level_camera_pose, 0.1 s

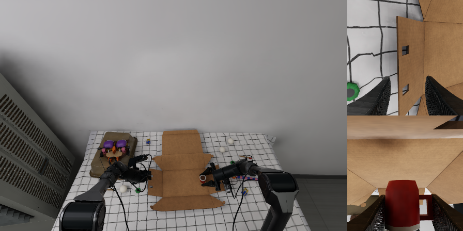R 163 874 348, -78 62 -4, 6 1 -100, 45. L -142 848 345, 45 87 19, 88 -47 5, 37. Camera 936, 0 73 69, 100 0 0
R541719337422562496506501400045 L464712336545587519588453505037

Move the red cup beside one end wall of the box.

R541720337422563496505499400041 L464712336545587519588453505036
